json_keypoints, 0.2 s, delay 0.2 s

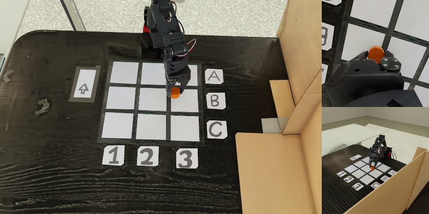R 224 87 50, 17 9 -98, 36 -93 -2, 29. Camera 744 71 795, -53 -3 -85, -10 99 3
{"arm": {"points": [202.9, 76.6, 167.7, 215.1, 110.3, 50.5, 232.7, 64.1, 49.5]}}

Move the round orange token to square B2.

{"arm": {"points": [207.7, 27.8, 161.4, 223.9, 51.7, 43.5, 229.8, 14.9, 42.7]}}
